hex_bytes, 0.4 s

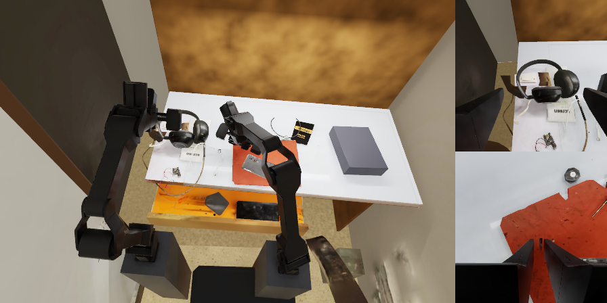R 82 883 630, 16 92 36, 90 2 -44, 11. L -207 643 567, 6 65 76, 100 1 -9, 86. Camera 917, 2 83 56, 100 -3 0

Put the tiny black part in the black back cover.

7E58018497EB80C7F8CD4800800800800800800000
